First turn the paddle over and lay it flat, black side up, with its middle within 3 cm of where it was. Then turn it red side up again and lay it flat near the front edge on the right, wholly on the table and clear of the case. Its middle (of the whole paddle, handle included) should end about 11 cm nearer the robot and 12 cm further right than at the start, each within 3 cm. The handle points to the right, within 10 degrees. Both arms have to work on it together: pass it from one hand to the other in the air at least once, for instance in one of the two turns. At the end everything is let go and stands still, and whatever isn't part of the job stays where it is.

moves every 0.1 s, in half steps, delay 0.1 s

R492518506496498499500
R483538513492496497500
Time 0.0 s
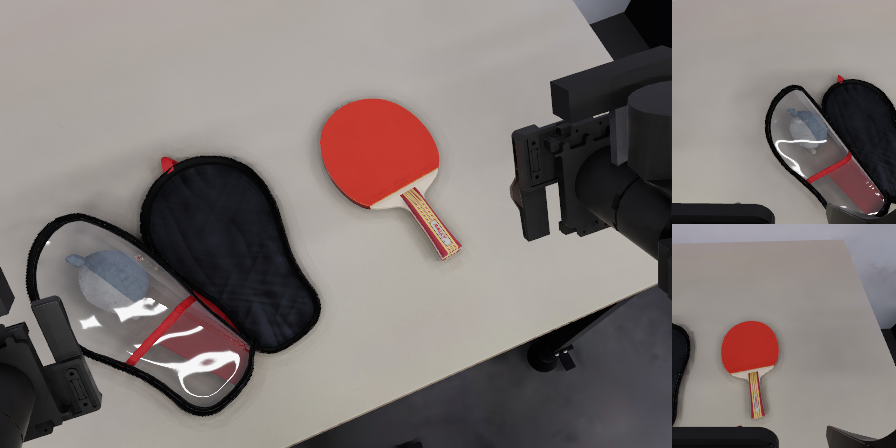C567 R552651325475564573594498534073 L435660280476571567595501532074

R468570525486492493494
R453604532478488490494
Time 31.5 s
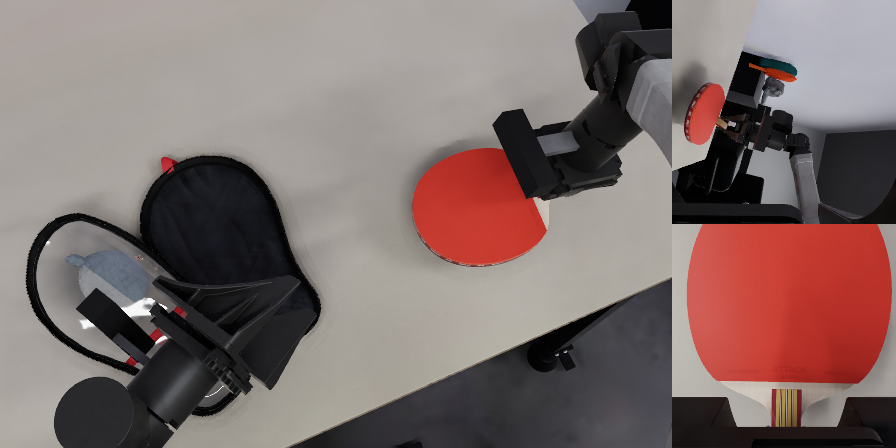C567 R571701346476597494465497594025 L495652295561502579480404518060

R520572492489500490490
R519562494490502492490
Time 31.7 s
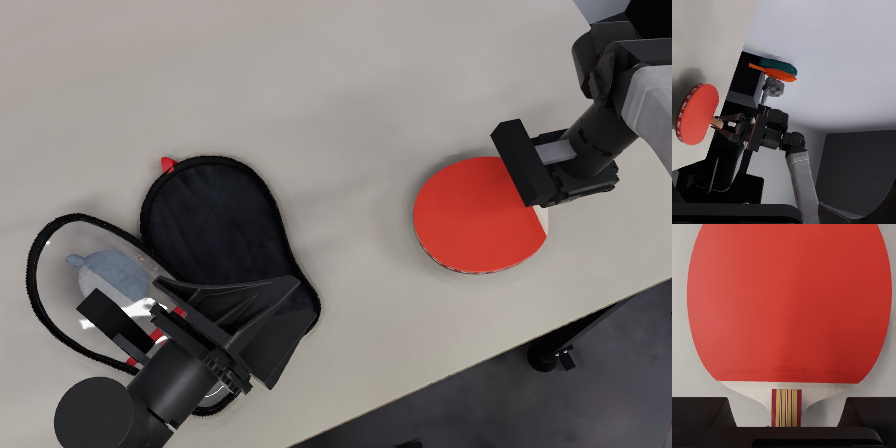C567 R571703346477597494465497593025 L495652295561502579480404518060

R518554491490502492490
R519548490490502492490
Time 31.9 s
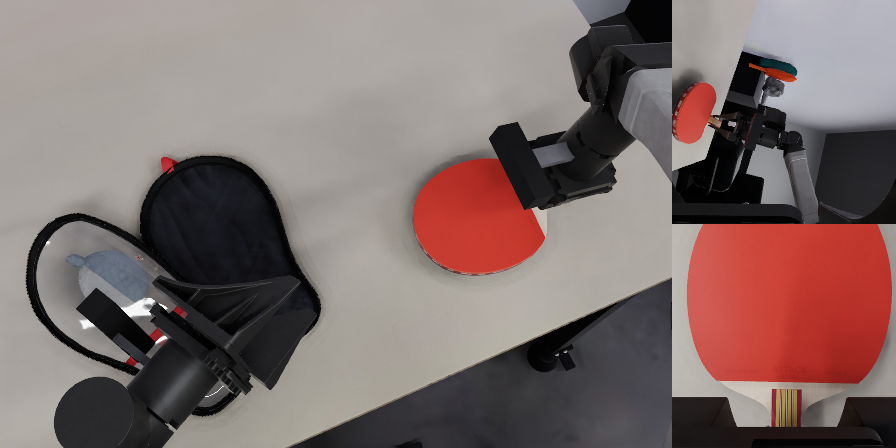C567 R571704347477597495464496593025 L495652295561502579480404518060

R518546485488502492490
R519544483486504491490
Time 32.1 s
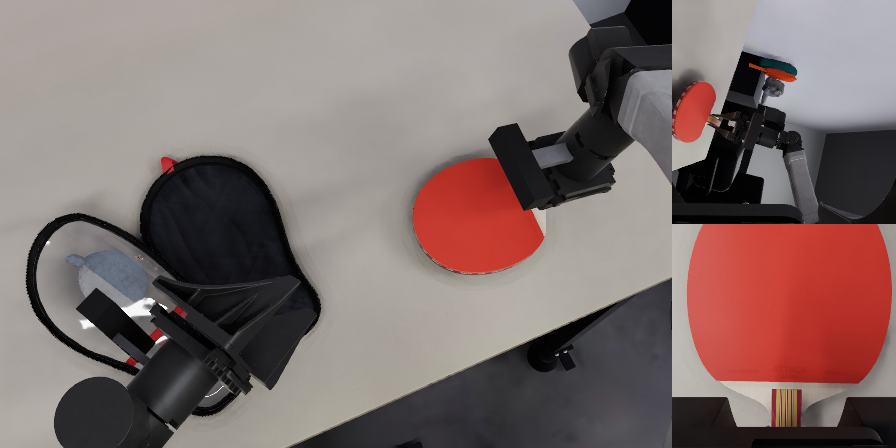C567 R571705347477597495464496593025 L495652295561502579480404518060

R519542483486504493490
R519542483486504493490
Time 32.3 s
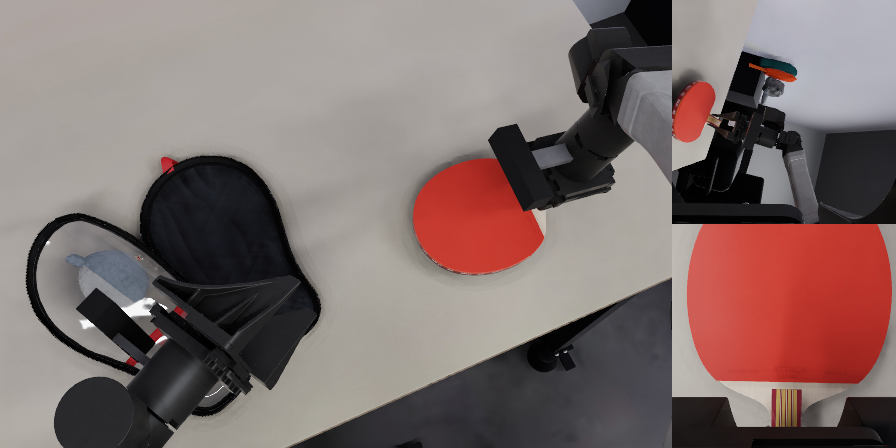C567 R571705347477597495464496593025 L495652295561502579480404518060

R516536484487504493490
R513522488491504495490
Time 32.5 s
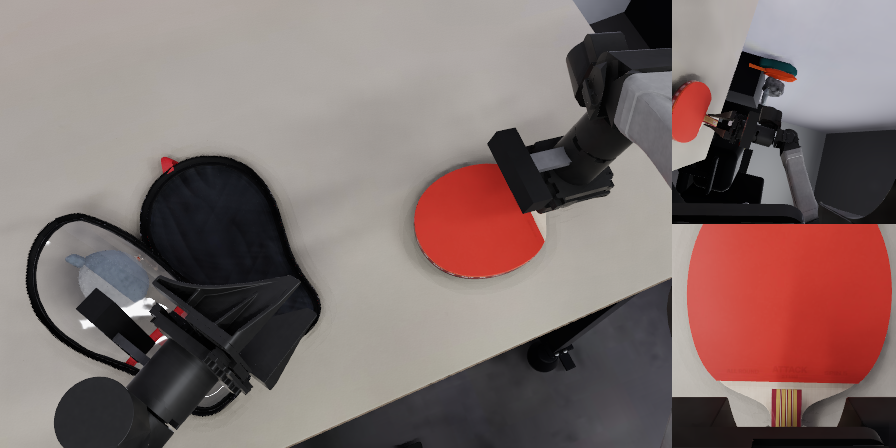C567 R573709346479597491464500593025 L495652295561502579480404518060

R507506492
hold
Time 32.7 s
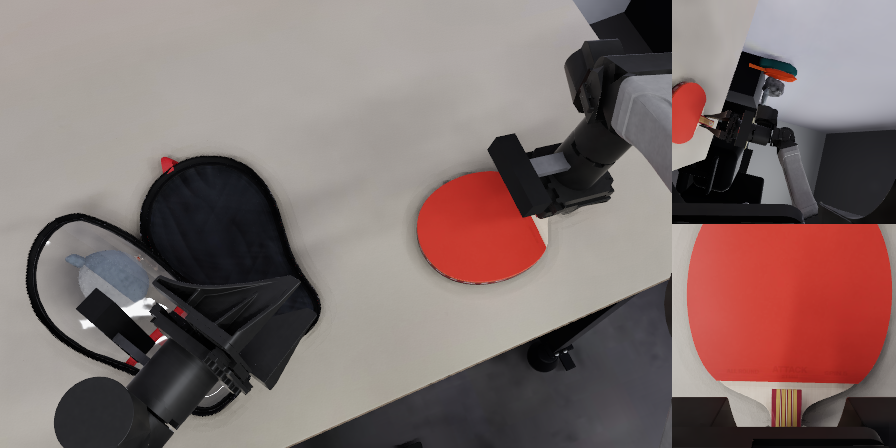C567 R573710345479597490464502593025 L495652295561502579480404518060

hold
R503498499501502498531
R502500501501500498531
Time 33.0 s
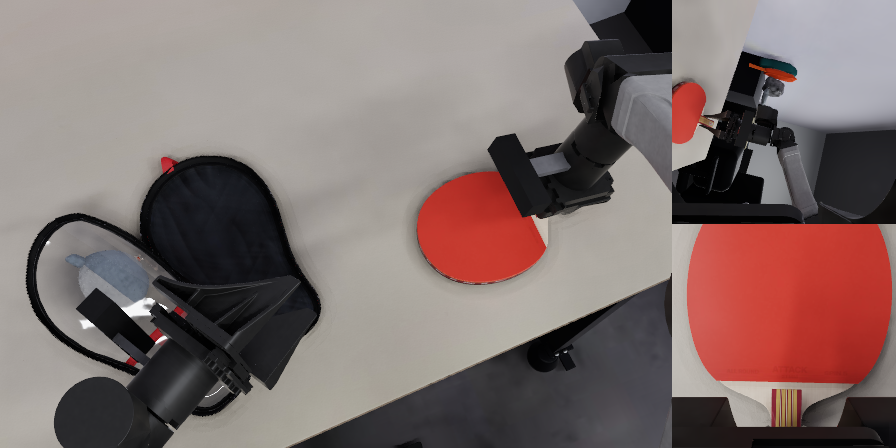C567 R573710345479597490465502594025 L495652295561502579480404518060

R500500500501500498529
R500498500500500500509
